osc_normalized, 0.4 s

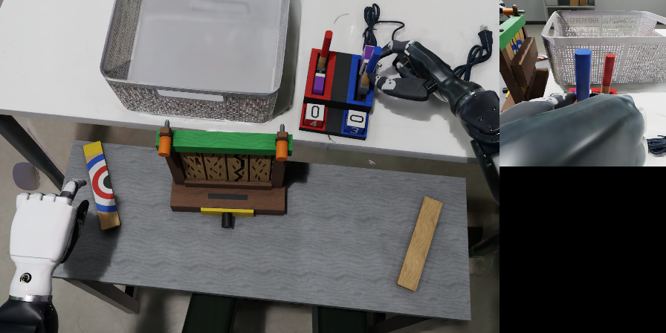R 624 -104 108, 9 96 -25, 100 -9 2, 14, tips -29 90 166, -31 131 175, -32 98 117, -51 101 113, -69 103 108. L 390 322 79, 74 -11 -66, 67 2 74, 27, tips -12 97 168, -14 143 178, 0 104 118, 20 108 119, 38 109 119. Camera 150 50 875, 36 3 -93, 8 -100 0

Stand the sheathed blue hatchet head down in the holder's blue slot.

[-0.004, 0.013, 0.020, 0.000, 0.000, 0.000, 1.00, 0.000, 0.000, 0.000, 0.000, 0.000, 0.000, 0.000, 0.000, 0.000, 0.000, 0.000, 0.000, 0.000, 0.000, 0.000, 0.000, 0.000, 0.000, 0.000, 0.000, 0.000, 0.32, 0.000, 0.000, 0.000, 0.000, 0.000, 0.000, 0.000, 0.000, 0.000, 0.000, 0.000, 0.000, 0.000, 0.000, 0.000]
